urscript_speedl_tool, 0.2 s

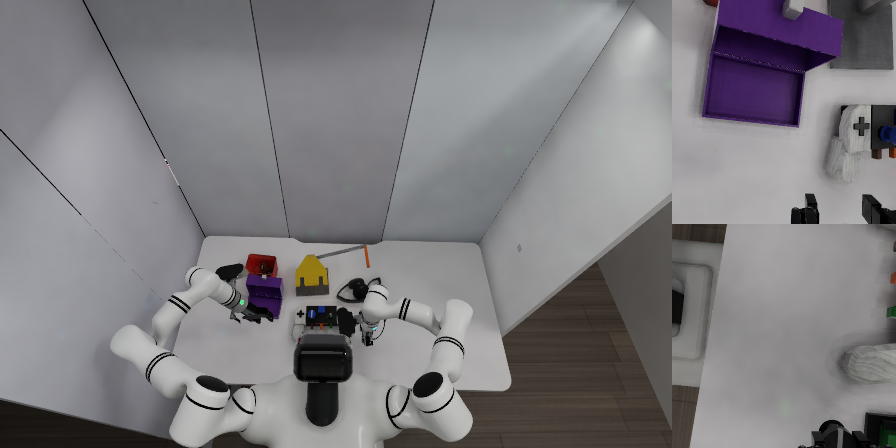R 122 1262 399, 0 100 0, -14 0 99, 27. L -225 1182 435, 38 93 1, 93 -38 1, 42. Camera 1337, 1 82 57, 100 -1 0

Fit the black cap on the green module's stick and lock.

speedl(in_tool([0.099, 0.094, -0.058, -0.01, 0.01, 0.05]), a=5) # right
rq_move(171) # right
speedl(in_tool([0.000, 0.000, 0.000, 0.00, 0.00, 0.00]), a=5) # left
rq_move(83) # left
